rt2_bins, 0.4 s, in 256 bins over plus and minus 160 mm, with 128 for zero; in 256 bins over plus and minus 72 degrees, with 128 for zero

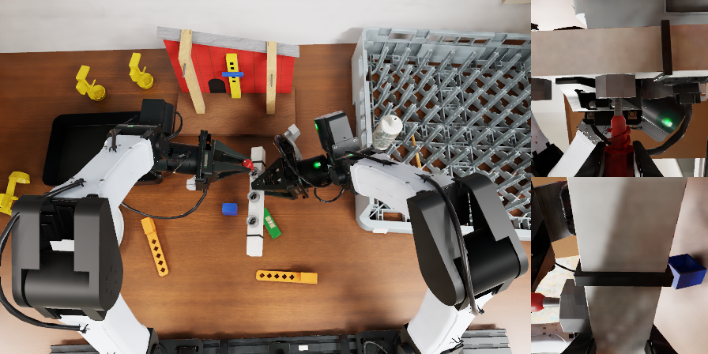R 317 30 105, -14 94 -30, -2 -30 -95, 24. L 343 57 160, -5 -98 -21, 100 -6 3, 17. Camera 70 27 792, 36 -1 -93, -4 -100 0

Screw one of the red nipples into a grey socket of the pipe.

0 128 128 128 128 128 128 224 128 128 126 128 128 128 246
